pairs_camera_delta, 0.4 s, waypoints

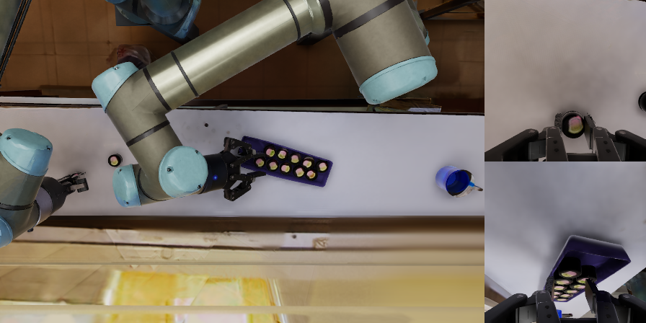R 38 6 827, 78 -13 62, 1 -98 -21, 40. L -397 43 861, 2 -21 98, 98 -17 -6, 29. Camera 848, -1 21 -98

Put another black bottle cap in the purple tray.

R: position x=+35 y=+7 z=-35 rotation rx=+0.3 ry=-8.2 rz=-1.8 grip=+8 | L: position x=+8 y=+6 z=-34 rotation rx=-0.1 ry=+0.0 rz=+0.1 grip=-29
